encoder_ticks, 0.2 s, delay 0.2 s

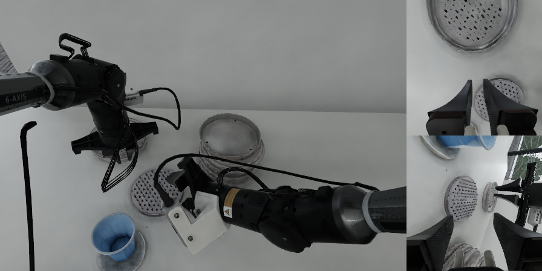R joints 54 108 -47 -2 -23 -89, 278 77 82, 51 68 -53, 32 43 84, 65. L joints -15 106 -75 4 56 -42, 369 211 77, 14 6 -99, 39 -92 0, 16. Camera 23 48 496, 70 -3 -71, -1 -100 3
2660,3272,1516,2023,1790,1035,65,1881,3253,1189,2097,2691,1571,16

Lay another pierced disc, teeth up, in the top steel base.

2661,3298,1508,2030,1766,1031,66,1882,3264,1210,2098,2660,1569,16
